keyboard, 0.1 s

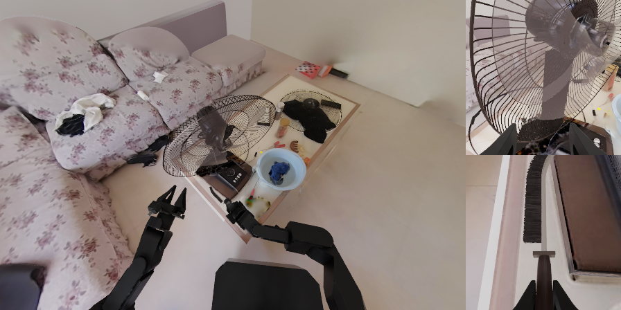R -60 836 166, -53 68 51, 70 0 72, 13. L -225 526 166, 26 5 96, 97 0 -26, 40. Base. Camera 908, -4 86 51, 100 4 0

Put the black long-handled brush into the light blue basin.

R> d3 r9 w1 e1 x13 L> a10 r6 s1 i1 q1 x1
